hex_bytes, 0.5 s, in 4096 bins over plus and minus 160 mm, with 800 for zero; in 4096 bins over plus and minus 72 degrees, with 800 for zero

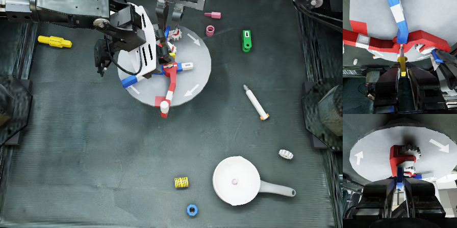R -15 621 415, -17 79 -59, 96 0 -28, 8. L -5 598 343, 47 87 10, -21 0 98, 8. Camera 776, 0 95 33, 100 0 0

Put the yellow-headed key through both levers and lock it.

800800800800800800FFF8067F780F811801826FFF
